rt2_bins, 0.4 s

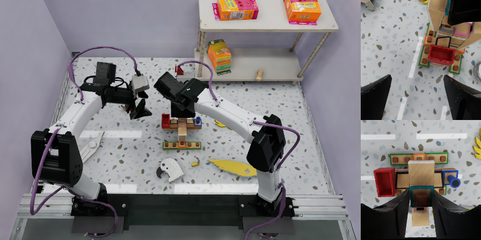R 308 2 168, 53 -1 -85, -1 -100 1, 31. L 338 136 178, 22 -84 -50, -97 -25 0, 80. Camera -170 15 961, 49 0 -87, 0 -100 1

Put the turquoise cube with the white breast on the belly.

0 128 128 129 128 128 128 255 128 128 128 128 128 128 17
